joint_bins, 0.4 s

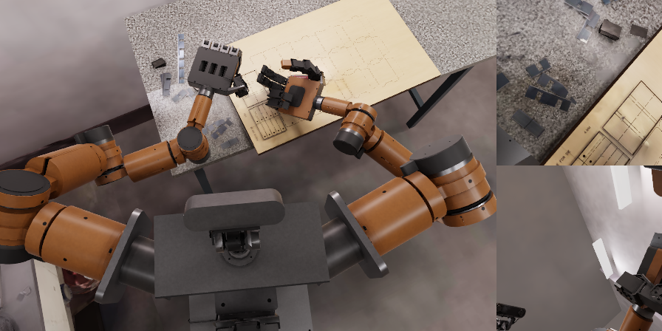R joints 112 -90 64 98 15 -48 -22, 497 -149 210, 20 52 83, 7 -85 52, 57, tips -96 -73 150, -108 -131 153, -84 -149 151, -37 -90 44, -19 -109 35. L joints -129 -98 -40 69 -114 54 -86, 517 -27 160, 11 -25 -96, 97 25 5, 16, tips -96 81 142, -91 106 140, -56 108 137, -37 91 42, -19 109 34. Camera -159 -22 1264, 31 -1 -95, -9 -100 -1

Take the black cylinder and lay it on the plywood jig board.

128 128 128 128 128 128 128 94 128 128 128 128 128 128 128 128 128 128 128 128 128 128 128 114 133 99 123 150 57 88 26 127 128 128 128 128 128 128 128 128 128 128 128 128 128 128
